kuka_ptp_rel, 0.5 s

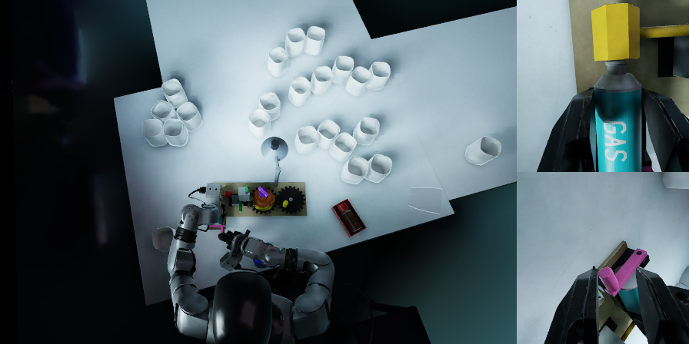R joints -48 -22 70 -14 -47 19 45, 226 99 54, 29 64 -71, 32 64 70, 26. L joints -50 30 -14 18 -99 76 71, 335 126 37, 36 -3 -93, -5 -100 1, 34. Camera 77 -22 1150, 33 0 -94, -1 -100 0

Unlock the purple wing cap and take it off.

R: PTP_REL {A1 -1.99, A2 -3.39, A3 -10.68, A4 -6.66, A5 11.93, A6 1.36, A7 9.02}
R: GRIP(26.5)
L: PTP_REL {A1 -0.04, A2 -0.05, A3 -0.05, A4 0.07, A5 0.16, A6 0.05, A7 -0.14}
L: GRIP(0.0)
